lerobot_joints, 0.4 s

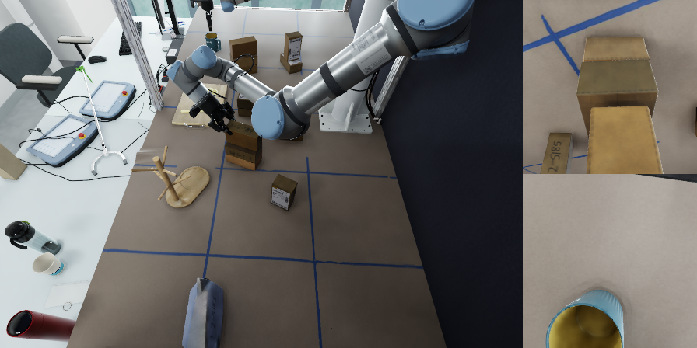R joints 77 -47 38 -66 137 10, 782 -622 122, -1 9 -100, 16 -98 -9, 87. L joints -56 -149 -61 -33 -132 14, 542 320 190, -67 25 -70, -35 -94 0, 55. Camera 408 1111 1003, 1 -57 -82, -100 -3 1
{"right_j1.pos": 77.0, "right_j2.pos": -47.2, "right_j3.pos": 37.7, "right_j4.pos": -66.0, "right_j5.pos": 137.0, "right_j6.pos": 10.2, "right_grip.pos": 100, "left_j1.pos": -55.8, "left_j2.pos": -148.8, "left_j3.pos": -61.0, "left_j4.pos": -33.3, "left_j5.pos": -131.8, "left_j6.pos": 13.6, "left_grip.pos": 63}

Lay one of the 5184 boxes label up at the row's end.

{"right_j1.pos": 77.0, "right_j2.pos": -47.2, "right_j3.pos": 37.7, "right_j4.pos": -66.0, "right_j5.pos": 137.0, "right_j6.pos": 10.2, "right_grip.pos": 100, "left_j1.pos": -56.5, "left_j2.pos": -149.2, "left_j3.pos": -62.0, "left_j4.pos": -31.6, "left_j5.pos": -131.5, "left_j6.pos": 14.3, "left_grip.pos": 18}
